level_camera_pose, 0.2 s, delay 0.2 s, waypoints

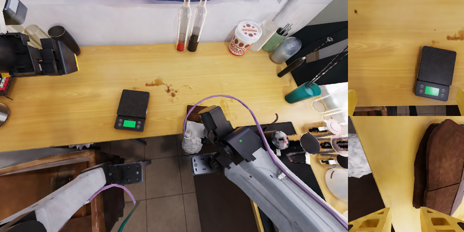R 166 507 119, 1 91 41, 5 -41 91, 23. L -275 235 193, -3 87 49, 99 -2 11, 93. Camera 544, 6 95 31, 100 -6 0
R542627280501591541505459591023 L431559298497587549599498511093

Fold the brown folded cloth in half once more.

R542607280501590543505457590024
